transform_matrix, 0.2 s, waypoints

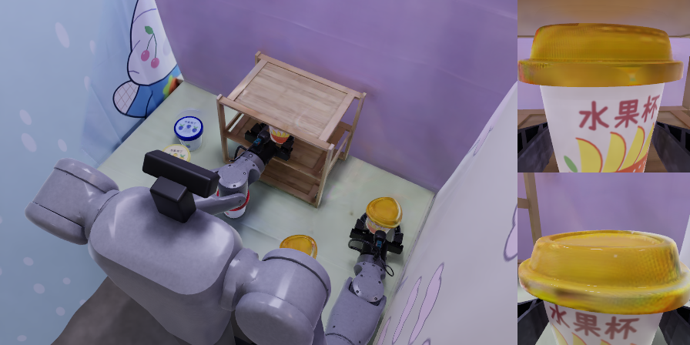R 469 -319 55, 99 7 -10, 7 -100 0, 74. L 547 28 191, 99 -12 -4, -12 -99 0, 71. Camera -184 -242 1107, 51 24 -83, 43 -90 0
right matrix: 0.100 0.065 0.993 0.469 0.004 -0.998 0.065 -0.319 0.995 -0.003 -0.100 0.055; gripper: 0.074
left matrix: 0.042 -0.124 0.991 0.547 -0.009 -0.992 -0.123 0.028 0.999 -0.003 -0.042 0.191; gripper: 0.071

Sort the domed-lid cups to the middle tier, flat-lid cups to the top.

right matrix: 0.102 0.066 0.993 0.466 0.007 -0.998 0.065 -0.315 0.995 0.000 -0.102 0.064; gripper: 0.068
left matrix: 0.036 -0.114 0.993 0.576 -0.006 -0.993 -0.114 0.028 0.999 -0.002 -0.037 0.193; gripper: 0.067
